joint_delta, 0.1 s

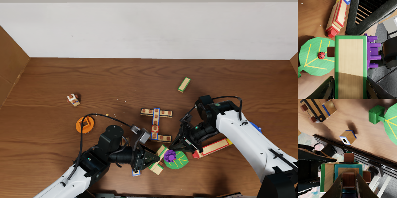R joints 15 91 61 -71 -50 24, 192 -70 146, -31 71 -63, -37 -70 -61, 13. L joints -34 62 22 3 49 -25, 160 -3 142, 3 -92 -40, -58 -35 74, 31. Camera 54 4 754, 49 3 -87, 3 -100 -2

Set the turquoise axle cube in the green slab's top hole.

R496499504479484487487 L503497490522514504469
